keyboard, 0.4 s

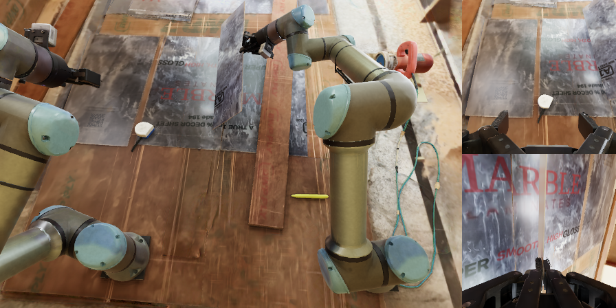R 38 830 917, -64 71 30, -73 -68 5, 3. L -399 568 511, 3 88 48, 100 1 -7, 88. Camera 992, -1 88 47, 100 1 0

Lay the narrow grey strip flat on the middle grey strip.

R> a124 f16 s32 i1 e2 j5 x3 L> x1
